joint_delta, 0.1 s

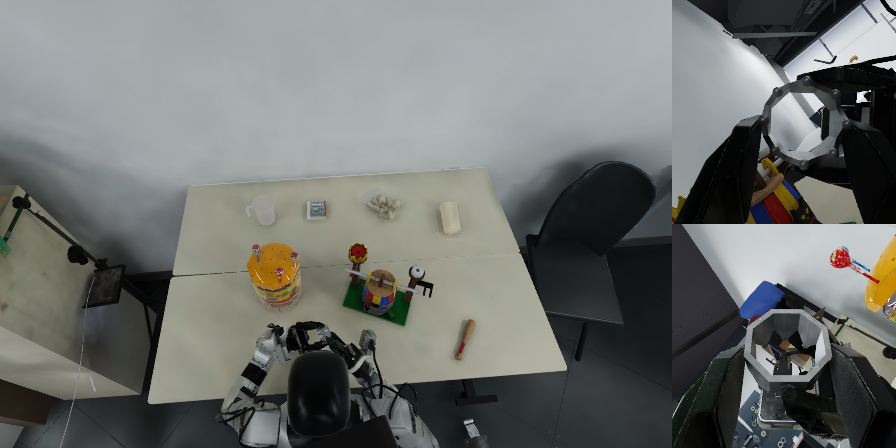R joints 5 -26 26 -39 89 6 28, 198 -10 214, 55 65 53, 60 14 -79, 43. L joints -31 35 -30 2 -36 -54 -53, 204 1 213, -9 -87 49, -74 -27 -61, 42. Camera -106 -13 1159, 57 -3 -82, -5 -100 0

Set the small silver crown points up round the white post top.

R501498497499499503499514 L500497500499499499498458
